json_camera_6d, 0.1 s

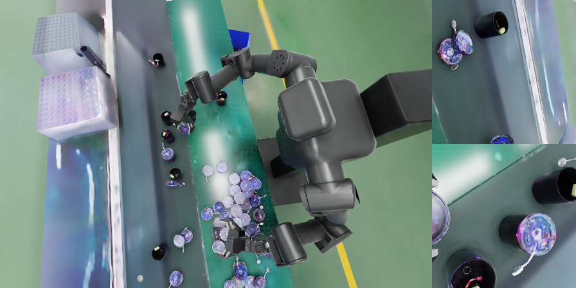R -164 -76 1040, -21 67 71, -90 -41 12, 60. L -2 378 825, -81 6 58, 15 -94 30, 107. Camera 1071, 0 -28 -96
{"right": {"position": [-0.164, -0.076, 1.040], "rotation": [-0.371, 0.615, -0.695, -0.905, -0.408, 0.122], "gripper": 0.060}, "left": {"position": [-0.002, 0.378, 0.825], "rotation": [-0.561, -0.326, -0.761, 0.145, -0.944, 0.297], "gripper": 0.107}}

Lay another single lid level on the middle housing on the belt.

{"right": {"position": [-0.220, -0.089, 1.039], "rotation": [-0.440, 0.573, -0.692, -0.861, -0.488, 0.143], "gripper": 0.048}, "left": {"position": [-0.002, 0.378, 0.825], "rotation": [-0.561, -0.326, -0.761, 0.145, -0.944, 0.297], "gripper": 0.107}}
